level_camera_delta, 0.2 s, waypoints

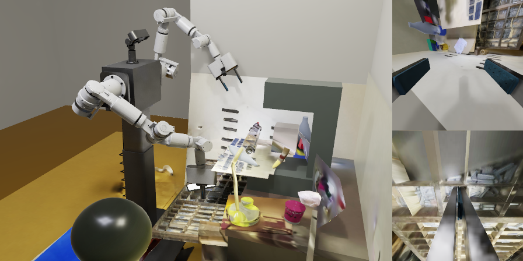R 40 974 1611, 8 99 -8, 94 -10 -34, 0. L 226 454 2041, 52 83 -22, -77 56 30, 94. Camera 742, 0 34 94, 100 0 0

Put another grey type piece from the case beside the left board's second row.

R498500501500501500500
